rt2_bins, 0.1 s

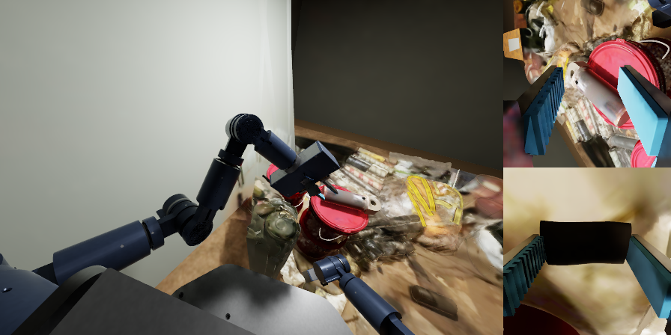R 485 -198 -359, 14 9 -99, -57 82 0, 53. L 504 -95 224, 19 -73 -65, -17 63 -76, 34. Base. Head 18 42. Camera 146 26 593, 71 23 -66, 31 -95 1

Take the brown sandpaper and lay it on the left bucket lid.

0 128 128 130 128 129 128 124 127 128 128 128 129 128 160 128 128 128 128 128
